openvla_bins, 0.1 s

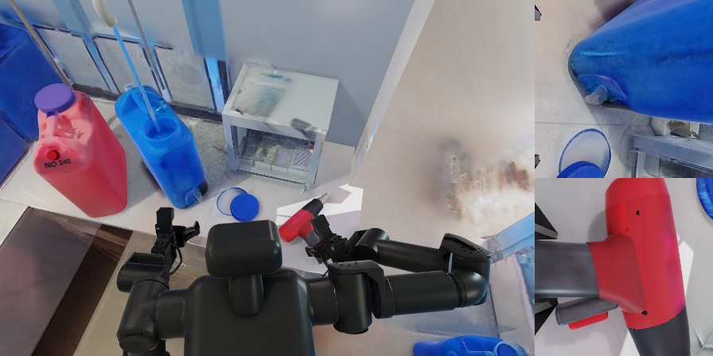R 179 255 1202, -28 11 95, 84 -45 30, 55. L -304 154 1140, 4 -39 92, 100 5 -2, 107. Camera 1185, 0 -52 -85

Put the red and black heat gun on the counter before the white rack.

128 128 128 128 128 128 111 128 128 128 128 128 128 255
